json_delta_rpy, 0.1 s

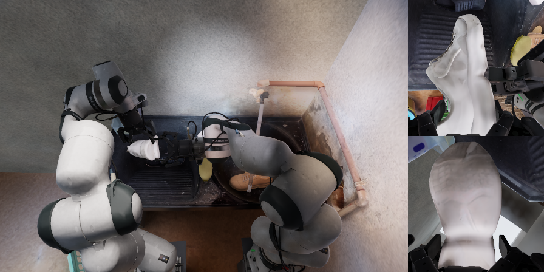R 391 235 207, 5 99 -10, -83 -1 -55, 89. L 387 266 255, -38 -24 -89, 10 -97 22, 77. Camera -132 36 1102, 55 -2 -84, -5 -100 -1

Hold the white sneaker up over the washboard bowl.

{"right": {"position": {"x": -0.1, "y": 2.5, "z": -0.6}}, "left": {"position": {"x": -0.1, "y": -0.4, "z": 0.2}, "grip": 0.45}}
